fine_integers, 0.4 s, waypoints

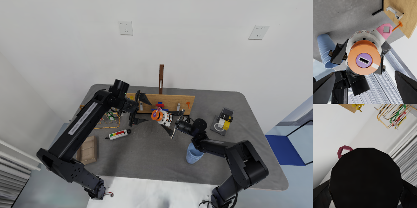R 336 -17 242, 37 93 8, -71 33 -62, 74. L 311 68 322, 23 -73 -65, 87 -14 47, 78. Camera -101 2 845, 67 4 -75, 7 -100 1
33647,-1747,24239,-12102,9011,4256,7418,31069,6760,32156,18814,13167,-3151,7774

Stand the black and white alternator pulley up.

33628,-1755,24327,-12108,8977,4227,6220,32665,2672,27965,18865,13065,-3271,7640
